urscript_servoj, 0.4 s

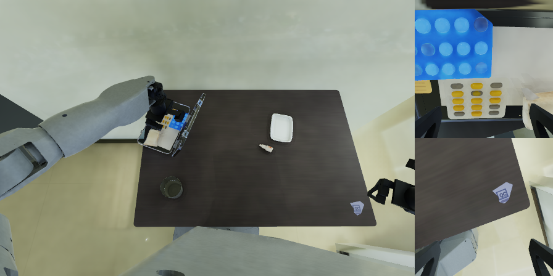R joints 59 -65 -29 127 -122 -47 -59, 279 -448 205, 9 -2 -100, -25 -97 0, 89. L joints 33 50 -62 -83 -26 18 69, 520 306 42, -4 0 -100, -98 20 4, 88. Torso joints -186. Base. Head 8 69. Camera 153 67 826, 37 5 -93, 13 -99 0
servoj([1.0283, -1.1277, -0.5084, 2.2216, -2.1368, -0.8147, -1.0371]) # right
rq_move(3) # right
servoj([0.5807, 0.8672, -1.0822, -1.4543, -0.4451, 0.3100, 1.2116]) # left
rq_move(6) # left
set_torso([-0.186])
set_base([0.000, 0.000, 0.0000])
set_head([0.1361, 1.1970])

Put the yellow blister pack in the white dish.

servoj([0.5942, 0.8669, -1.0804, -1.4533, -0.4452, 0.3110, 1.1981]) # left
rq_move(0) # left
set_base([0.000, 0.000, 0.0001])
